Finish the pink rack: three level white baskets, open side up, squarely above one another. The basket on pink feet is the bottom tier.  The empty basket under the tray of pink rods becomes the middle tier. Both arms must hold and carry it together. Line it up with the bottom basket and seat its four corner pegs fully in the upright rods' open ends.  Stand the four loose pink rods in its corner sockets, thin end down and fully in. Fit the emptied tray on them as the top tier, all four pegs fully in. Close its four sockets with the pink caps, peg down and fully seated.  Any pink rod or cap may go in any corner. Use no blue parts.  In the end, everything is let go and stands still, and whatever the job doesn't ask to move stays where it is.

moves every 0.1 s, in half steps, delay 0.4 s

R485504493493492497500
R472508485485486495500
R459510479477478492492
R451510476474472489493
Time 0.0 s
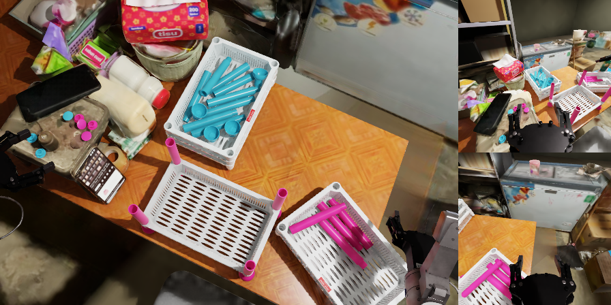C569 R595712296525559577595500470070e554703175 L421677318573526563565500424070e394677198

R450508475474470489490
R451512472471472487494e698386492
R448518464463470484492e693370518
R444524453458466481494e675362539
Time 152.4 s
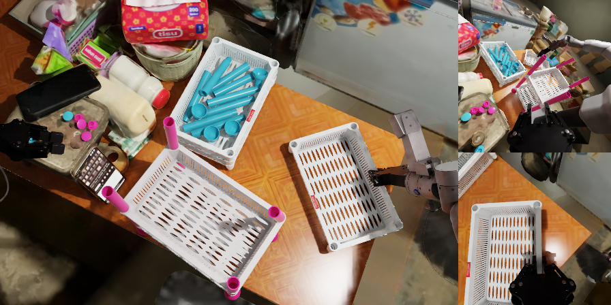C569 R587745329474589536594515531012e595644236 L432672319588547508536447423027e365622233

hold
hold
hold
hold
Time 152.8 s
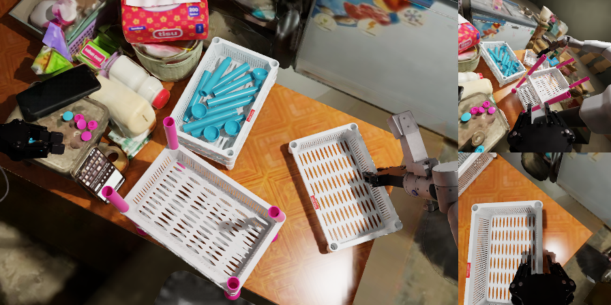C569 R587745329474590536594514531033e595644236 L432672319588547508536447423027e365622233

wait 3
R502484496
R503466493
R498446484503496503500
R489436475508492506500
R467454466516486509500
R448476459521480512500
R459494469513484510500
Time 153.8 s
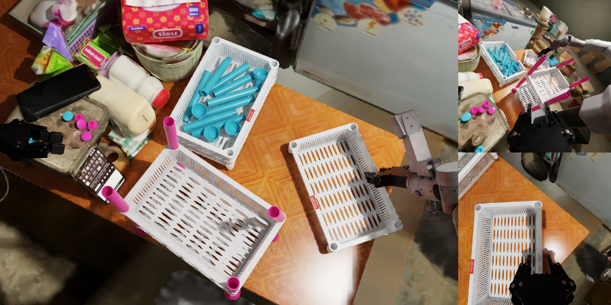C569 R587741328474589537594514531033e598642234 L432672319588547508536447423027e365622233

R462496468513486510500e521516457
R449494462519480511500e523520449
R460500467513486510500
R460500467513486510500
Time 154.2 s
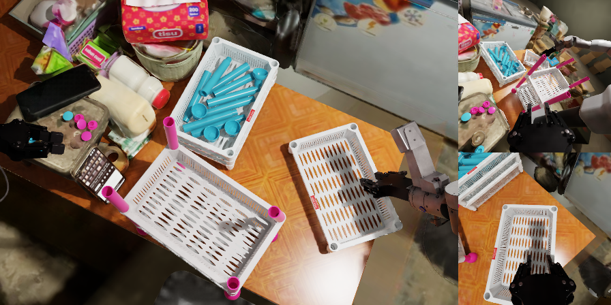C569 R580734322464583543589516542033e605637224 L432672319588547508536447423027e365622233

R447494461518480513500
R461500465511486509500
R461502465511486509500
R449496462518480513500
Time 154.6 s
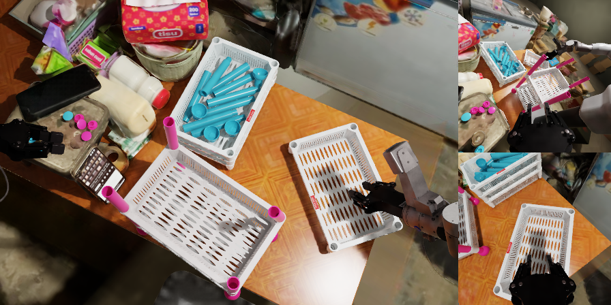C569 R573733316455576547583516554033e608640216 L432672319588547508536447423027e365622233

R461502465511484509500
R463504464512486508500
R448496459519480511500
R461502465511486509500e503524479
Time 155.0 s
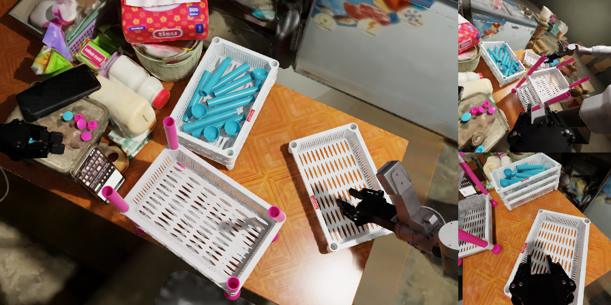C569 R564731310443566550574515565033e610641211 L432672319588547508536447423027e365622233

R461504465511486509505e499526482
R449494462518480513505
R460502467511484509500
R465502471509486509500
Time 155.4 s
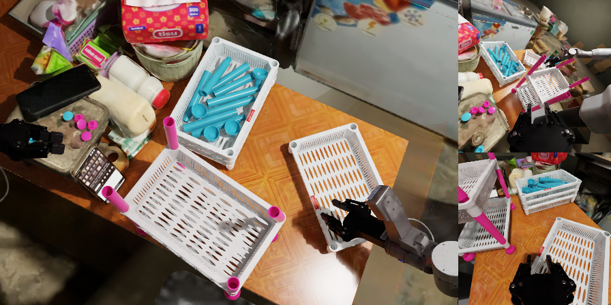C569 R555730303433556549565511575033e611644207 L432672319588547508536447423027e365622233

R459498469514484508500
R459500469514486508500
R461500480508490506500
R464502488505492504500
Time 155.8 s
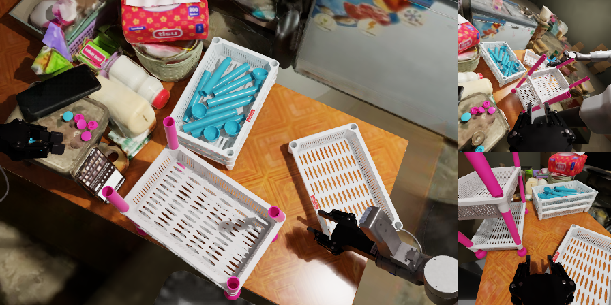C569 R548730297425546547556507583038e611648205 L432672319588547508536447423027e365622233

R466500493505492504500e494518504
R472500494505494504500e495518502
R478500499503496503500
R481500498502496501500
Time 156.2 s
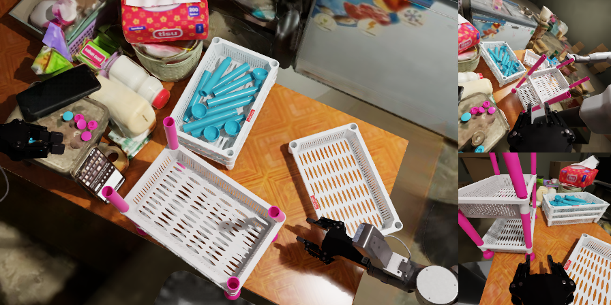C569 R541729293419539544549503587038e610651205 L432672319588547508536447423027e365622233

R481498498504496502500
R479498497504496502500
R479500497504496502500
R487498501
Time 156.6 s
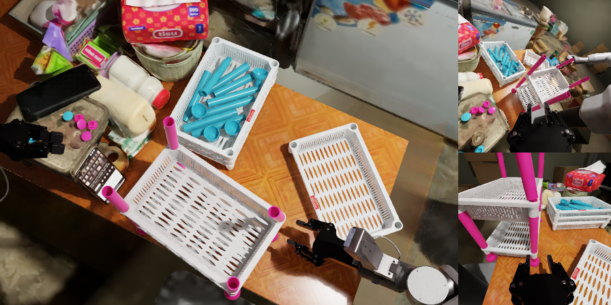C569 R537729292417536542546502589038e609653206 L432672319588547508536447423027e365622233

R493500501
R497500501
R496500500
R496498500
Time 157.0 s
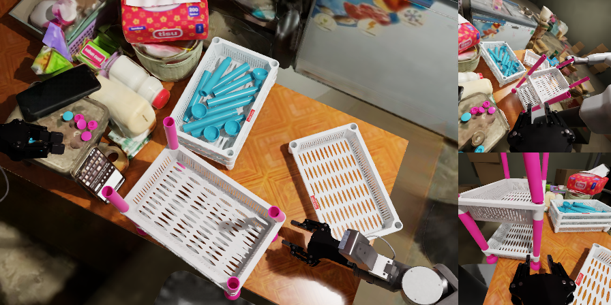C569 R534729291416534542544500590038e609654206 L432672319588547508536447423027e365622233

R496498500
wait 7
R484502506
R470504513
R459506514
R459506513
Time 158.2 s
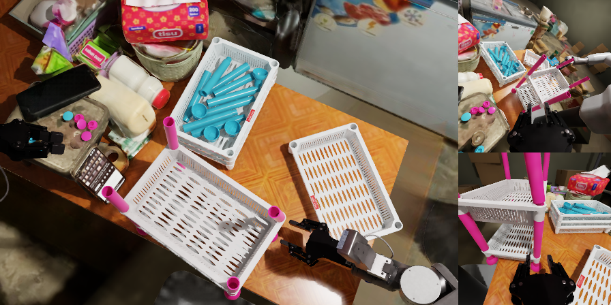C569 R533729291416534541544500590038e609654207 L432672319588547508536447423027e365622233

R470504508
R480502506
R489502504
R495502502
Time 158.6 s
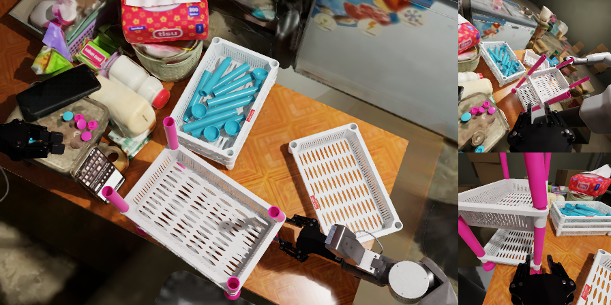C569 R528730294416534541544500590038e607655210 L432672319588547508536447423027e365622233

R499502502500500500462
R499502502500500500462
R502502501498500499475
R502502501498500499482
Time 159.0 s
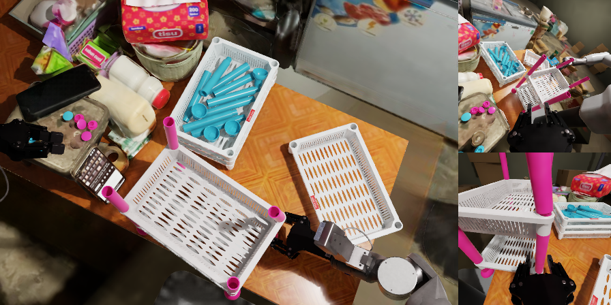C569 R524730295415534541544500590038e606656212 L432672319588547508536447423027e365622233

R502502501500500500482
R500502500500500500482
R502500501497500501490
R503500503
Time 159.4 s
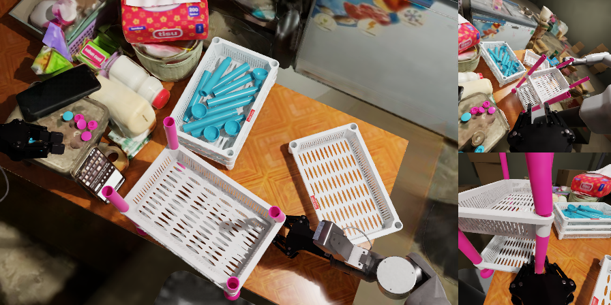C569 R523730295415534541543500590020e606656212 L432672319588547508536447423027e365622233

R503500512497496501490
R504500519497494501490
R507500529500492500490
R508500532500490500490
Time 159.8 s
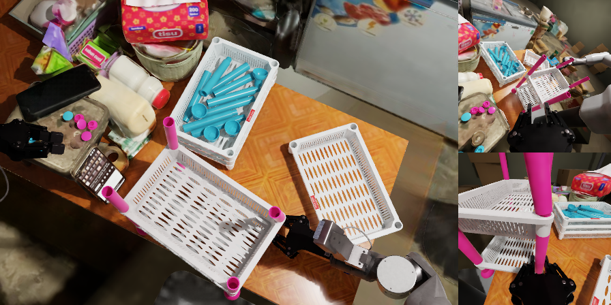C569 R523730295415534540543501590020e606657213 L432672319588547508536447423027e365622233

R511500535503490499490
R509500535503492499490
R506502525
R504502519501496498490e489512510
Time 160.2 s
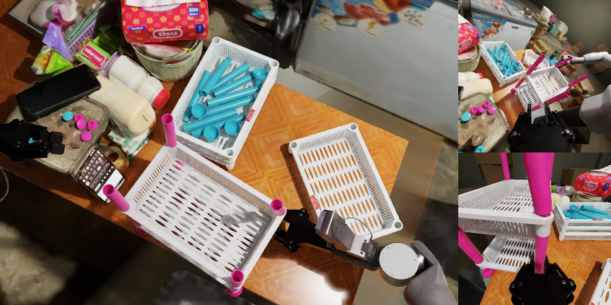C569 R524730298413534535538503593020e604657217 L432672319588547508536447423027e365622233

R505500518
R506500520502496501490
R505500513
R504502515502498501490
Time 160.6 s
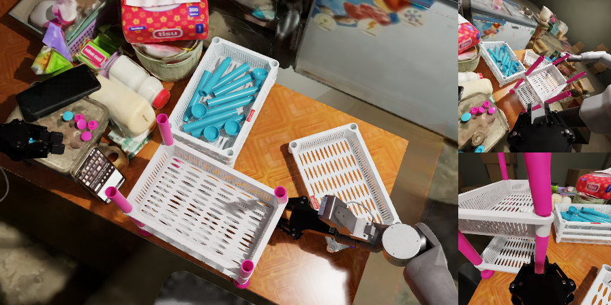C569 R525730304411534530532501595020e600659222 L432672319588547508536447423027e365622233

R504502515500496500490
R504502515
R502502510
R503502503
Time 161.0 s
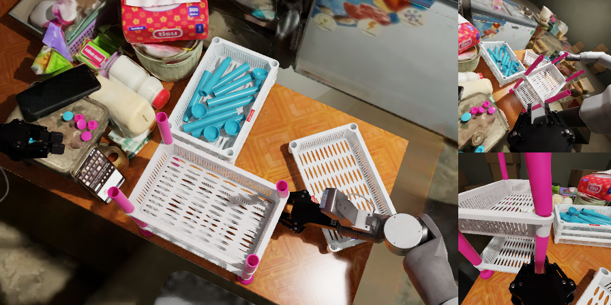C569 R525730306410534527529501596020e598661225 L432672319588547508536447423027e365622233

hold
hold
R502502501500500500521
R502502501500500500521
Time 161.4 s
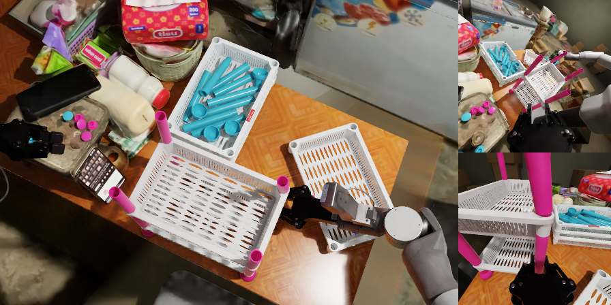C569 R525730308410534526527501596020e596661227 L432672319588547508536447423027e365622233

R502502501500500500518
hold
hold
hold
hold
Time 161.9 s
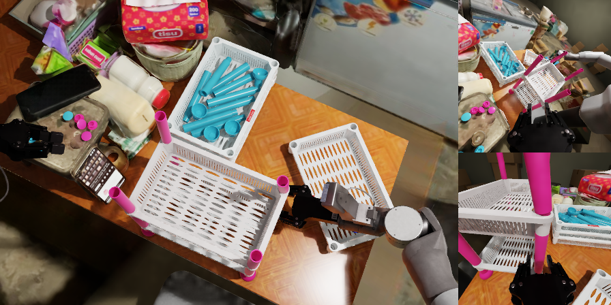C569 R526730308410534526527501596037e596661227 L432672319588547508536447423027e365622233

R518496495
R533492490
R556490488
R567486486
R566464484505506498500
R556442481510510498500
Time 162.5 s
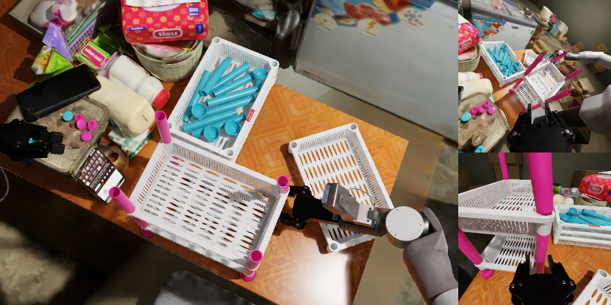C569 R527730307409534525527501596039e597661226 L432672319588547508536447423027e365622233

R529414480513514499500
R509400480513518499500
R495390476515516500500e541462404
R495390478518516499500e532470405
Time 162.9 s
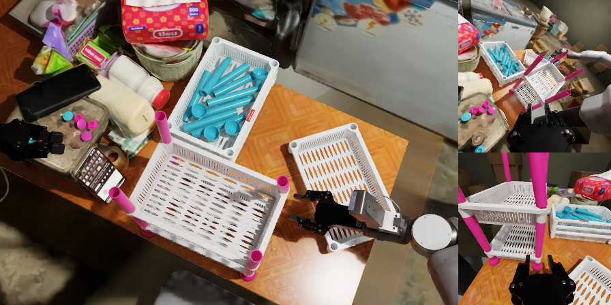C569 R538725304410533527529499596039e602658220 L432672319588547508536447423027e365622233

R493388482518518499500
R490390478518518499500
R466406502513512499500
R444428523509508500500
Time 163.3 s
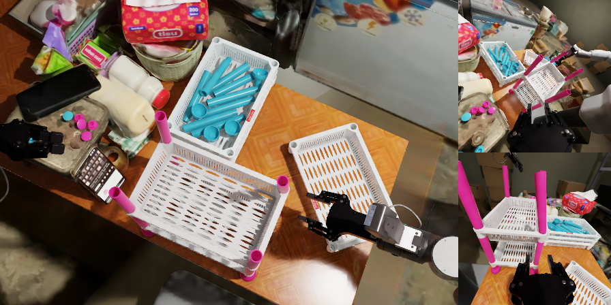C569 R539706301414531541540489591039e611649204 L432672319588547508536447423027e365622233

R456458520
R481482503
hold
hold
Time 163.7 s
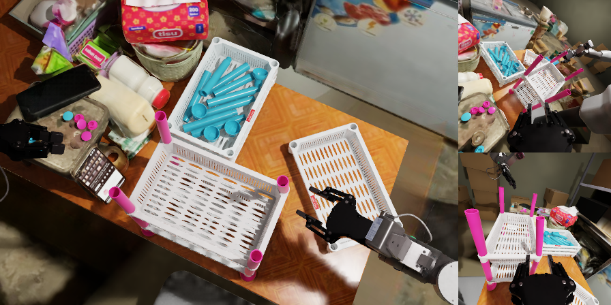C569 R535688300420527553550481584039e614644192 L432672319588547508536447423027e365622233

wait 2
R492498508
R482498516499500497500
R472498518
R471496520
R484498512
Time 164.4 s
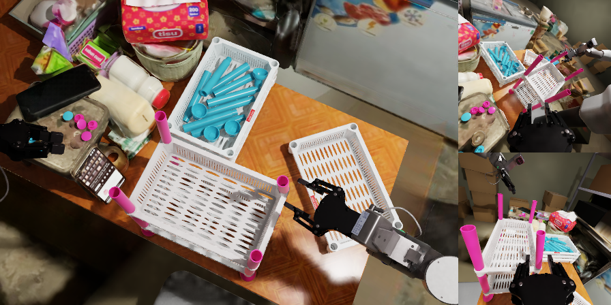C569 R531684302420526554550479584039e613643195 L432672319588547508536447423027e365622233

R488498508
R490498509
R490498509
R492498508
